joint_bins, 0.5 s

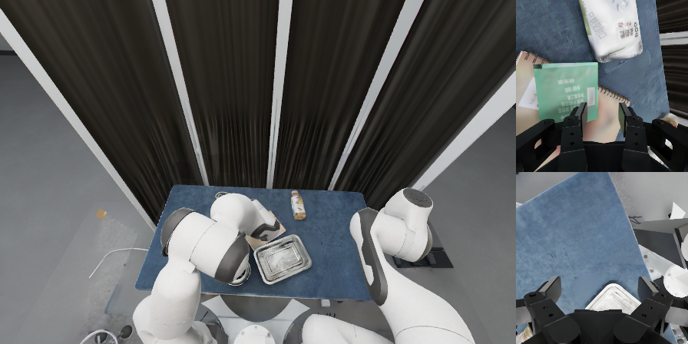R joints -14 -42 -9 -153 -6 112 51, 302 -388 329, 1 0 -100, -91 42 -1, 85. L joints -39 24 13 -126 -162 172 22, 519 36 76, 57 -25 -78, 71 -32 62, 35. Camera -42 9 1133, 64 2 -77, 5 -100 1

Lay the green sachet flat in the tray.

128 128 128 128 128 128 128 255 119 129 135 127 135 127 117 108
